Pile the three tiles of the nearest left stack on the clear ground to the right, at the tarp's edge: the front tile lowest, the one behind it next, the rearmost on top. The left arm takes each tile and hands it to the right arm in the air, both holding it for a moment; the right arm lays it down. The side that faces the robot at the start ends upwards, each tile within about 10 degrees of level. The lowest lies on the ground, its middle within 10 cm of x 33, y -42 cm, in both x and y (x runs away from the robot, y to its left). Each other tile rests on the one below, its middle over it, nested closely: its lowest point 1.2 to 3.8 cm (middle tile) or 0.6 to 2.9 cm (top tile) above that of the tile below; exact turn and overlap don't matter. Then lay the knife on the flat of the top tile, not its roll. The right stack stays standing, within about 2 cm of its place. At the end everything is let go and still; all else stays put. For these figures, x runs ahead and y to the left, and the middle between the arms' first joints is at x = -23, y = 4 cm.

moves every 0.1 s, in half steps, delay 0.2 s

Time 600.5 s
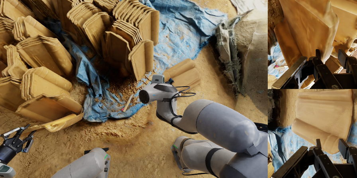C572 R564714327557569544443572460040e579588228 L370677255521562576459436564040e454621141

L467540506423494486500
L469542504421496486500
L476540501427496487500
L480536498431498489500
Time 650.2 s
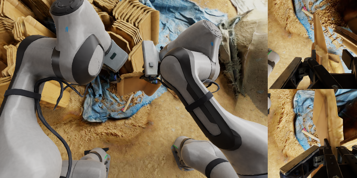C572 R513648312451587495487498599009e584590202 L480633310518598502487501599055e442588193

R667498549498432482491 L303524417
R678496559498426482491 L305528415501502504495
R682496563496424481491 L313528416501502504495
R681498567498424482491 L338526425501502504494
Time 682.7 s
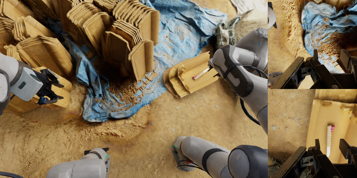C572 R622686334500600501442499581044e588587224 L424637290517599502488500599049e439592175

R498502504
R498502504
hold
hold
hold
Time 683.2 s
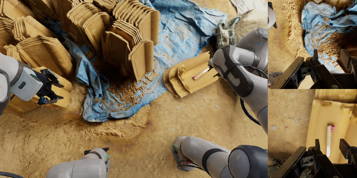C572 R622686334500600501442499581044e588587224 L424637290517599502488500599049e439592175

hold
hold
hold
hold
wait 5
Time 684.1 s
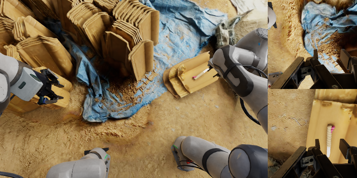C572 R622687334500600500442499581044e588587224 L424637290517599502488500599049e439592175

hold
hold
hold
hold
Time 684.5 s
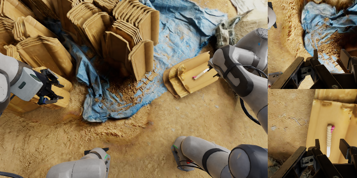C572 R622687334500600500442499581044e588587224 L424637290517599502488500599049e439592175

done
